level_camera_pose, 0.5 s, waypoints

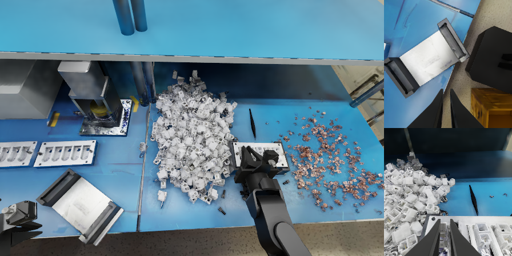R 201 476 212, -6 24 97, 100 4 5, 12. L -273 420 1, 31 94 14, 41 0 -91, 9. Camera 553, 7 86 51, 100 -8 0
R550619303494524597600504505012 L432605250531594514541500409009

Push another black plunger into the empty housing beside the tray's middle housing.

R554616304495522597600504504019 L431605250532594514540500408009
